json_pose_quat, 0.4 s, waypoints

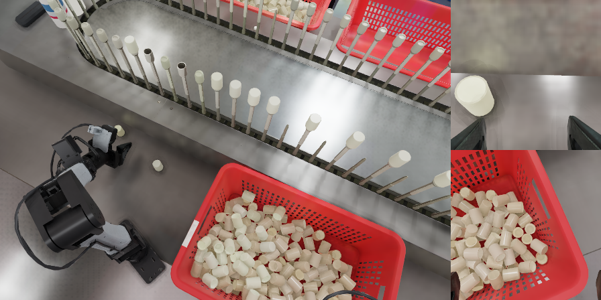R 274 -279 307, 50 1 -87, -1 -100 -2, 98. L 176 538 53, 79 28 -55, 36 -93 4, 60. Camera 157 14 937, 27 27 -92, 72 -69 0
{"right": {"position": [0.274, -0.279, 0.307], "rotation": [0.009, -0.966, 0.009, -0.258], "gripper": 0.098}, "left": {"position": [0.176, 0.538, 0.053], "rotation": [0.069, -0.863, -0.170, -0.470], "gripper": 0.060}}

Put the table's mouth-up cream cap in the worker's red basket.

{"right": {"position": [0.274, -0.279, 0.308]}, "left": {"position": [0.150, 0.576, 0.059], "rotation": [0.116, -0.860, -0.222, -0.445]}}
